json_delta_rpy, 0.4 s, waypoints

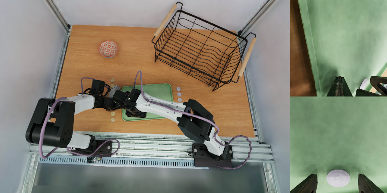R 179 84 18, -2 -1 -100, -7 -100 1, 45. L 224 156 14, 8 -73 -68, 6 -67 74, 0. Camera 16 48 823, 31 0 -95, 3 -100 1

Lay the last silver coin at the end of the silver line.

{"right": {"position": {"x": -2.8, "y": 0.4, "z": -2.7}, "rotation": {"roll": -0.3, "pitch": -0.3, "yaw": -0.9}, "grip": 0.50}, "left": {"position": {"x": -4.1, "y": 4.6, "z": -8.6}, "rotation": {"roll": 2.5, "pitch": 1.5, "yaw": 0.5}}}
